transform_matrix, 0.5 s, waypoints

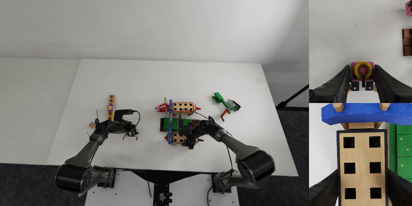R 206 -111 66, 1 34 -94, 100 -3 0, 63. L 259 200 90, 37 -32 -87, -7 -95 31, 35. Camera -81 34 996, 48 3 -88, 4 -100 -1
right matrix: 0.028 1.000 0.008 0.206 0.939 -0.029 0.343 -0.111 0.343 -0.003 -0.939 0.066; gripper: 0.063
left matrix: 0.928 -0.075 0.365 0.259 0.050 -0.946 -0.319 0.200 0.369 0.314 -0.875 0.090; gripper: 0.035

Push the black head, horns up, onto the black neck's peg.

right matrix: 0.028 1.000 0.008 0.206 0.939 -0.029 0.342 -0.111 0.342 -0.002 -0.940 0.066; gripper: 0.022
left matrix: 0.886 0.422 0.192 0.226 0.454 -0.701 -0.550 0.158 -0.098 0.575 -0.813 0.085; gripper: 0.000
